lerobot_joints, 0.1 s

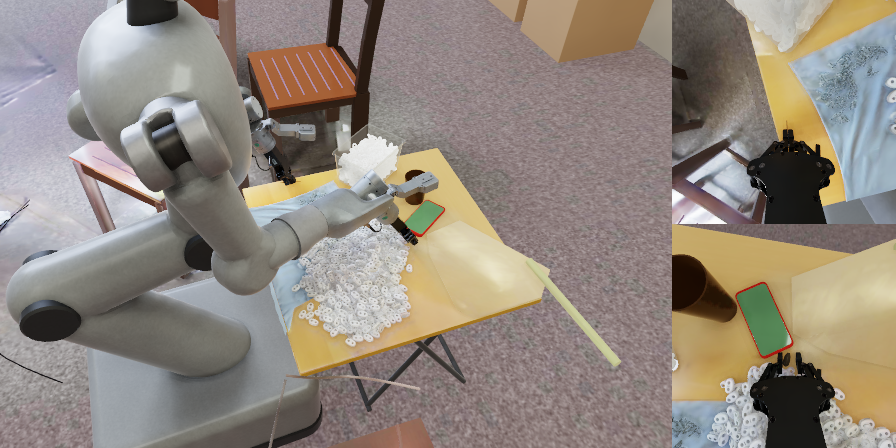R joints 16 -2 -28 -66 26 45 -26, 500 -42 15, 54 8 -84, 15 -99 0, 23. L joints 31 15 -4 -109 8 51 -25, 278 270 10, 42 -11 -90, -27 -96 -1, 1. Camera 1 -889 1052, 23 66 -72, 94 -33 0
{"right_j1.pos": 15.7, "right_j2.pos": -2.3, "right_j3.pos": -28.3, "right_j4.pos": -66.2, "right_j5.pos": 26.5, "right_j6.pos": 45.4, "right_j7.pos": -25.7, "right_grip.pos": 33, "left_j1.pos": 30.8, "left_j2.pos": 15.2, "left_j3.pos": -3.6, "left_j4.pos": -109.4, "left_j5.pos": 8.1, "left_j6.pos": 50.8, "left_j7.pos": -24.7, "left_grip.pos": 1}

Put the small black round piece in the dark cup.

{"right_j1.pos": 20.7, "right_j2.pos": -2.8, "right_j3.pos": -28.0, "right_j4.pos": -62.2, "right_j5.pos": 32.3, "right_j6.pos": 51.9, "right_j7.pos": -28.4, "right_grip.pos": 31, "left_j1.pos": 31.0, "left_j2.pos": 15.3, "left_j3.pos": -3.7, "left_j4.pos": -109.1, "left_j5.pos": 7.9, "left_j6.pos": 51.0, "left_j7.pos": -25.2, "left_grip.pos": 1}
